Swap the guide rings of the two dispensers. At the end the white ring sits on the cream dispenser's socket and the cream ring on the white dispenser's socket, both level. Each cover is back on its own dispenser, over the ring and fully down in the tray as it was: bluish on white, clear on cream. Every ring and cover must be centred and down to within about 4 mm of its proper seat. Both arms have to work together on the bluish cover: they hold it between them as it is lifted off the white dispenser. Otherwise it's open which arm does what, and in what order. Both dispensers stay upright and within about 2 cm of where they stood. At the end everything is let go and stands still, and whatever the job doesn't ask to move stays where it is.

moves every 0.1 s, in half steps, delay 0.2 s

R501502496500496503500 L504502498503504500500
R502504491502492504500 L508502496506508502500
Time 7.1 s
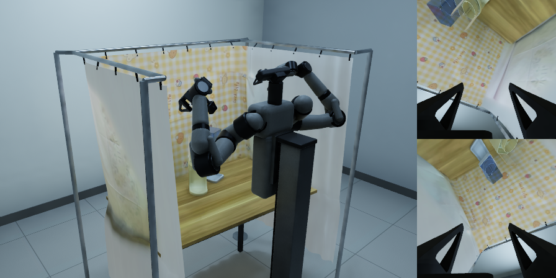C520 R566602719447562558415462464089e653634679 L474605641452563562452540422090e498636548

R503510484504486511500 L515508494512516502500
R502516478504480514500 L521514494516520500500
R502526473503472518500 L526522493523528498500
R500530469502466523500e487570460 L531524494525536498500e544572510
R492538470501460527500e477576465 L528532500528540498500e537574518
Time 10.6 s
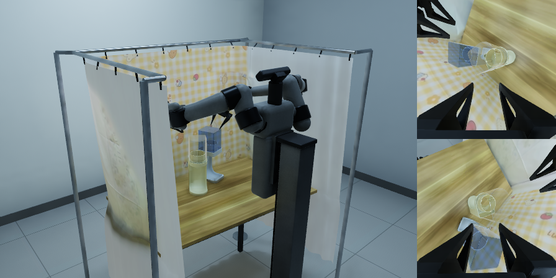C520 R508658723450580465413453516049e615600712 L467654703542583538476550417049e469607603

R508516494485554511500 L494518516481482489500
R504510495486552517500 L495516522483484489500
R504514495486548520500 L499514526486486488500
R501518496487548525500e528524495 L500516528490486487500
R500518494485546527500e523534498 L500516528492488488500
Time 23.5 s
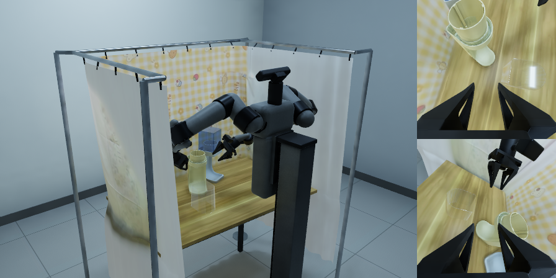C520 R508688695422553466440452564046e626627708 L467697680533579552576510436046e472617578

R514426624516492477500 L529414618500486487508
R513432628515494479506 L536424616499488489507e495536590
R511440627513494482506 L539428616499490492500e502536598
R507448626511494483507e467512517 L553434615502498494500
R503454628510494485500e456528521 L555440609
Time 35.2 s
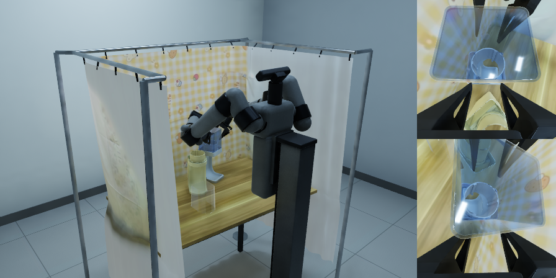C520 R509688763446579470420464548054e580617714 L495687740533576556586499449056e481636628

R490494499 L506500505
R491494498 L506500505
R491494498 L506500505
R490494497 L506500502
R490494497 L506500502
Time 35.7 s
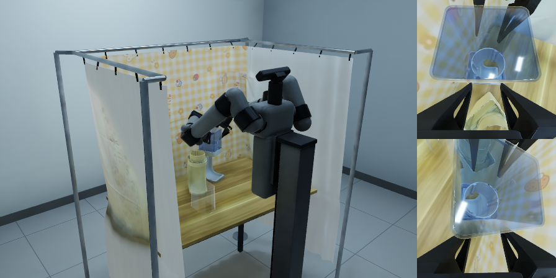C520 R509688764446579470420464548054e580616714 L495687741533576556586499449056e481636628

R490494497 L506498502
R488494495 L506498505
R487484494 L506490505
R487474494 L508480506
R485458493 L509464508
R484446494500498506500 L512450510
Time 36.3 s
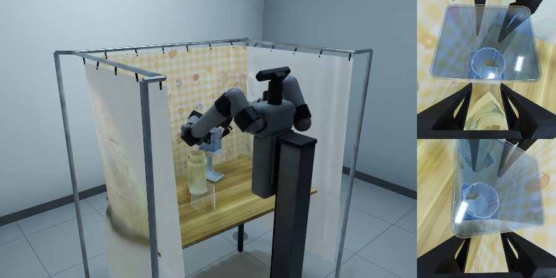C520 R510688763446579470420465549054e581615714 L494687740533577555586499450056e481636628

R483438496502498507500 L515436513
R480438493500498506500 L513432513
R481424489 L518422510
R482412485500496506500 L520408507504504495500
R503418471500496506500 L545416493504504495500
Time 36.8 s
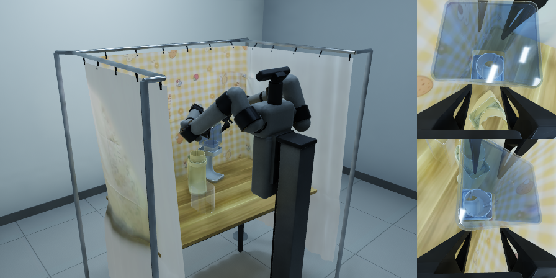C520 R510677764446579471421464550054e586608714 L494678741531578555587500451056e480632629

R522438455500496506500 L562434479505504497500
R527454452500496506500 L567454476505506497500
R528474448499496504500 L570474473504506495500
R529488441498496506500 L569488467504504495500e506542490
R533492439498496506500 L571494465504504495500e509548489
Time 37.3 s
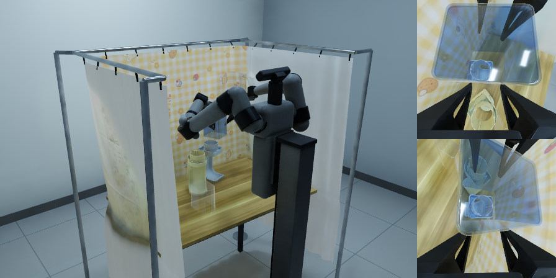C520 R518664759446579472421464550054e600596712 L502664736531578555587501450056e478629628

R530502442499496507500 L568508468504504495500
R528508442499494507500 L565518469504502495500
R526516441498494506500 L564522467504504495500
R523528441498494506500 L563534469502504494500
R518534444496494507500 L557540472504504495500
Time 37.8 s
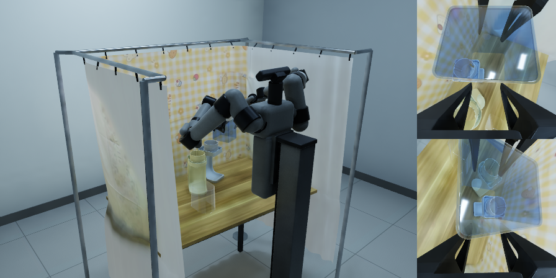C520 R532667749446580473422464551054e613589708 L516667727531577555586501450056e480640624

R515536445496492507500 L555542475
R510542451496494507500 L546548479
R503548453496494507500 L541554482e510524479
R500552453496494507500 L538556482e508520481
R496556455495494509500 L533560486
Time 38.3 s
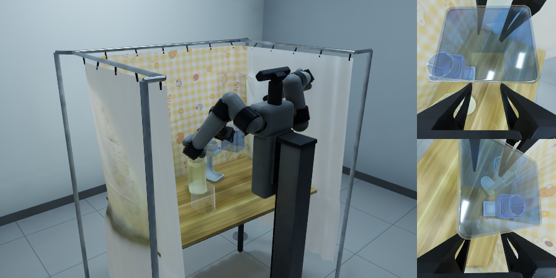C520 R542679742447580474421464551054e618590706 L526679720532577555586501448056e483649619

R491560461495494509500 L528562492
R487560463494494508500 L525562495
R481564466495494506500 L520564498
R477564468494494508500 L517566501
R474564468494494508500 L514562502
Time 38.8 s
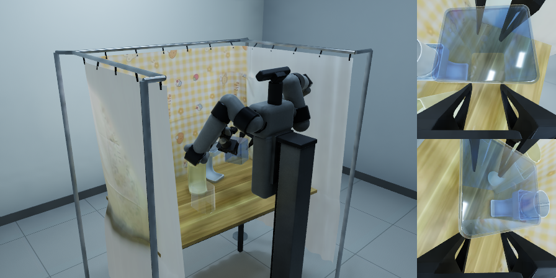C520 R547696739447580474421464550054e617598708 L531696716533577555585501448056e485654614

R474564468495494509500 L514562502
R472566471495494509500 L515564504
R472566471495496506500 L515562507
R475566471495496506500 L519558508
R473558473495496506500 L522546511502502494500
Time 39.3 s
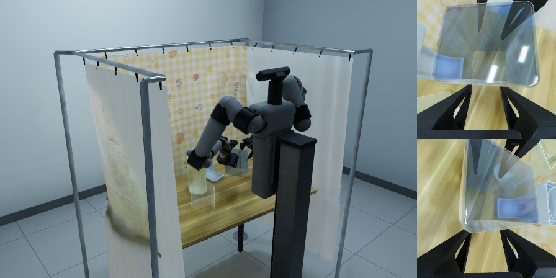C520 R547713738446580474421463549054e611609712 L531715715532578555586501449056e488658612

R475548471495496506500 L524536512502502494500
R475534471495496506500 L525520513505504494500
R473526473494496508500 L525512513505504494500e522520502
R471522473494496508500 L524508515505502494500e520520504
R471518473495496509500 L527506515504502493500
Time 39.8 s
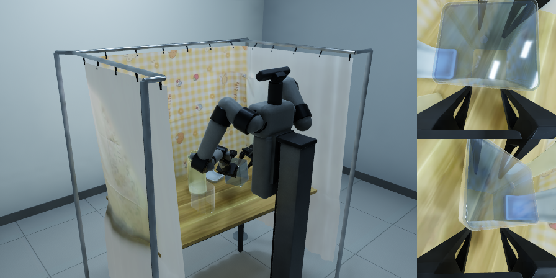C520 R547726737447581474421464550054e607619712 L531728715531578554586501449056e492661613

R469512472495496509500 L524500515505502494500
R469510472495496509500 L524496518505502494500
R468510470494496508500 L523498516505502494500
R466510466494494508500 L524500515505502494500
R466510463494494508500 L523500514505502494500
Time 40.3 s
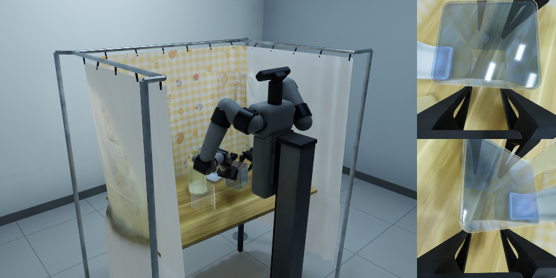C520 R548731738447581475421464550054e605624712 L531733715531578554586501449056e494663613

R464508462492494509500 L522498511504502493500
R464504459492494509500 L522496511504502493500
R463500456492492509500 L522494508502502494500
R462498458492492509500 L520494507
R462498458492492509500 L518494507
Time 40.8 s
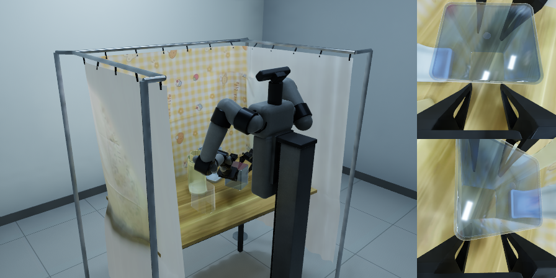C520 R548733739447581476422464550054e604626712 L532734717532577555586501448056e495664614

R463498456492492509500 L518494507
R462498458491492511500 L518494507
R462496458491494511500 L518494507
R463498456491494508500 L519494505
R463498456491494508500 L519494505
R463496456492492509500 L518494507
R462496458492492509500 L516496506
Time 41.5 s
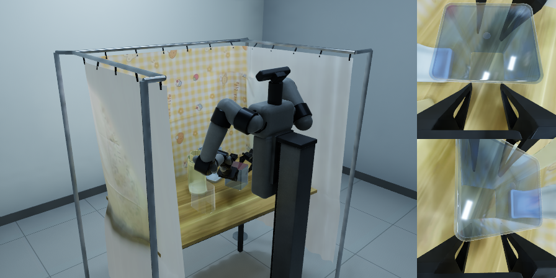C520 R548733739447581476422463550054e604626712 L532734717532577555586501448056e495664613

R463496456491492508500 L518494507
R472494471492492509500 L509492492
R480492486491492511500 L501492477
R492494501494494508500 L491492467
R509498521 L488494464
R516494524 L493492471
R513488516 L497492479
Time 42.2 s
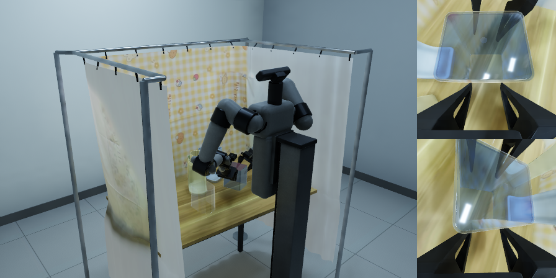C520 R545731738443577471422461549054e602628712 L531731714533576556585501448056e493663610

R506468515 L506464490
R501448524 L511444491
R488422539497506500500 L500418494
R481410544494510500500 L488406495
R477412540486522498509 L476392506501500498500e477478496
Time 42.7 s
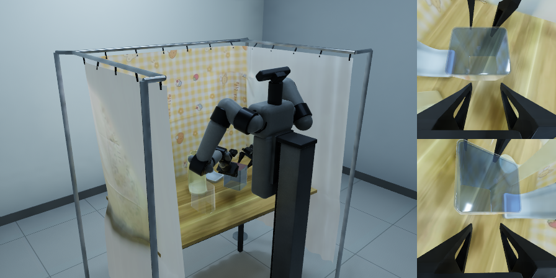C520 R547725742444577470422463550054e603625712 L532722710535575556585499447056e490661607

R478422536480534496509 L461388519e477478502
R480430530474540494516 L451396527501498498513
R477432530472542493512 L449404533503500497513
R475430533474542494517 L434414544503500497518
R473428529473540495512 L429420553503500497511
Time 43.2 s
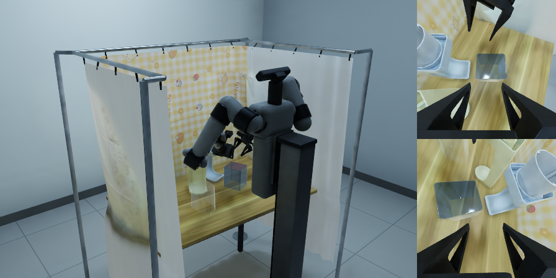C520 R540706750439574471437476574069e608613713 L524696715534574557586500449064e484654608

R472424531473538495513 L420438564503498497514
R467420533475536495508 L418450570503498497510
R469424531488522498505 L429476576503500497509
R470430527499508502500 L436492579503500497505
R482452519 L467518564
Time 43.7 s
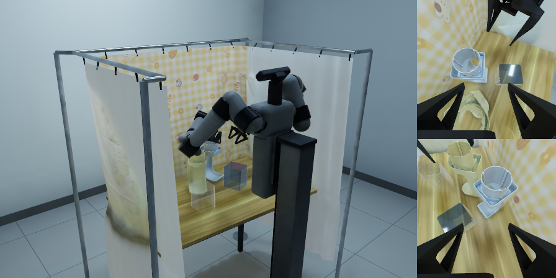C520 R533689757434571475465500593089e611603712 L504681730535572560587500450087e479644617

R488470511 L494532547
R495486506 L514532527
R495492503 L517526511
R497494503 L507512504
R498494506 L504512498
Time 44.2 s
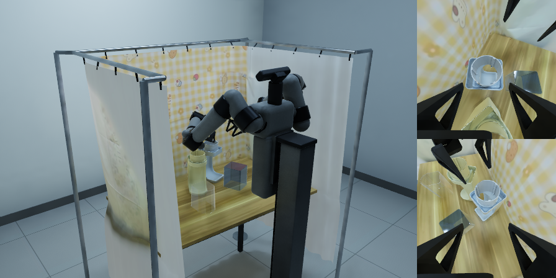C520 R530681760433571476467500594089e610599711 L498685743535571561587500450090e482642627

R499496504 L503510497e505512497
R499496504 L503510497
L504508495
hold
hold
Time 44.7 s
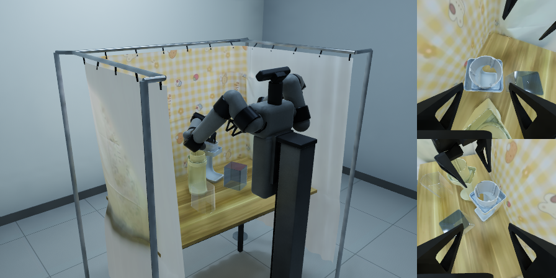C520 R529681760433570477467500594089e610599711 L498686744535572561587500450090e483643628

hold
hold
hold
hold
hold
hold
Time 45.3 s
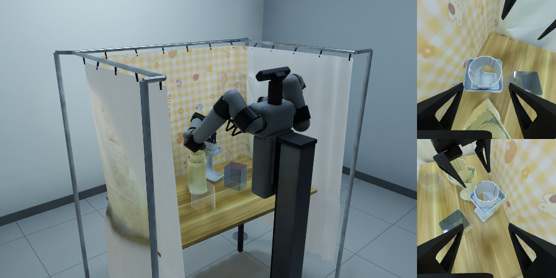C520 R529681760433570477467500594089e610599711 L499686743535571560587499450090e484643628

hold
L500504506
L504508511
L512518523
L516526531
L520528532
L521526528
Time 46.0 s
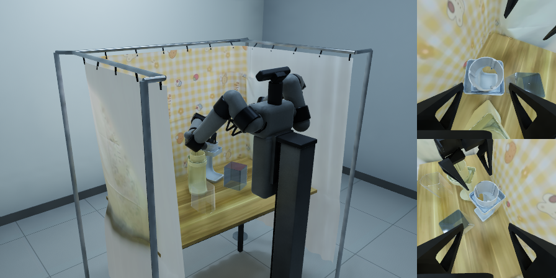C520 R529680761433570477467500594089e610599711 L499688746535572561587499450090e485644630

L519524521
L516522518
L514520514
L512516510
L508510506
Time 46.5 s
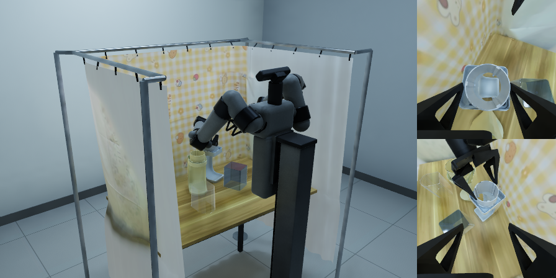C520 R529680761433570477467500594089e610599711 L502694752535571561587499451090e490645636

L503506503
L503504500502502501485
L503502500502502501485
L503504500500500500493
L503504500500500500494
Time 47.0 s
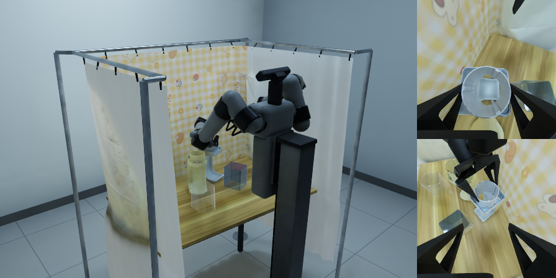C520 R529680761433570477467500594089e610599711 L503695753535571561587500450083e491645637

L501504498500500500494
L501506498499500502494
L501504498500500500504
L501504498
L501504498
L503504500
L501504498
L501504498
L501504498
L501504498
L501504498
L501504498
L501504498
L501504498
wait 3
L500492500
L500482500
R495500491 L494460498
R489500483 L488440498
R470500462 L453428484
R461504447 L423426467
R442504423 L383440449
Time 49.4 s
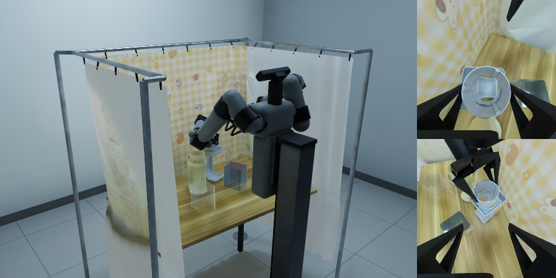C520 R527680758433570476467500594089e610598711 L503690751536571560586499449082e489643635

R430502410 L373452440
R417504397 L375458437
R417506394 L380458438
R419512398 L384466436e471484444
R422516400 L388474435e478490448
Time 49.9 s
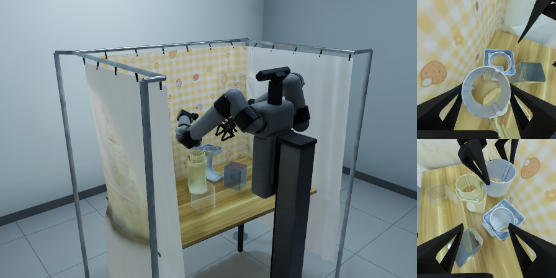C520 R511681738433570477467500594089e607596711 L477680737536571560587498450082e478637622

R435522419 L411490441
R446526434 L431508442
R467528462 L457510458
R482526477 L472504474
R494518495 L489494491
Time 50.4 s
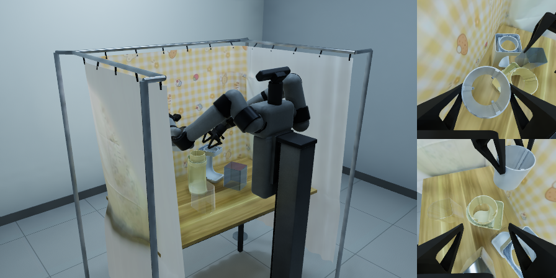C520 R494684718433570476466499594089e597599712 L456678723536571560586499450082e473634611

R500510503 L497488500
R503506505 L499484504
R502504504 L500484506
R502504504 L499484504
R502504504 L499486504
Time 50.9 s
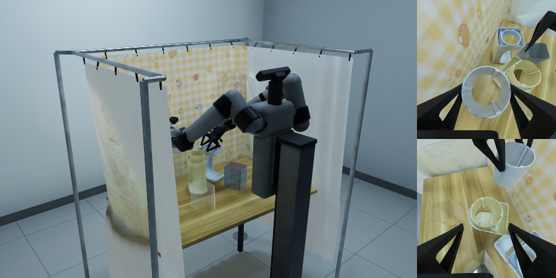C520 R493687716433570476466500594089e595601712 L453680720535572560587499450082e472634609

R502504504 L499488504
R502504504 L499488504
R503504503 L499488504
L499488504
L499488504
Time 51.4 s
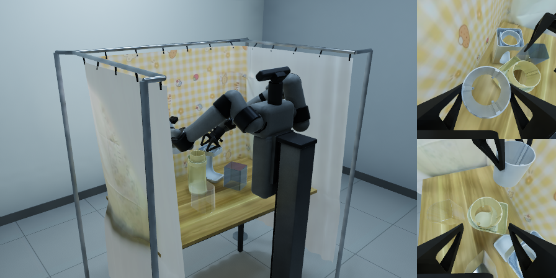C520 R493687716433570476466500594089e595601712 L453680720535572560587499450082e472634609

L500492503
L502494501
L502494501
L500496503
hold
